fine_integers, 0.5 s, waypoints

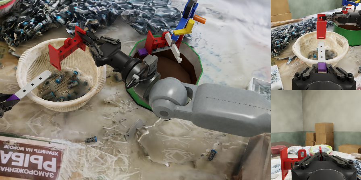R 637 198 197, 68 73 1, 73 -68 -1, 5. L 458 359 141, 62 -59 -51, -68 -73 2, 22. Camera 9 197 851, 55 -17 -82, -9 -99 14
63684,19773,19653,-17262,-7425,-17419,492,45778,35945,14121,22847,-8758,12784,2164

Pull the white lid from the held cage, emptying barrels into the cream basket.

62529,16023,20777,-16381,-8893,-18207,0,45852,35844,14428,22773,-8837,12865,0
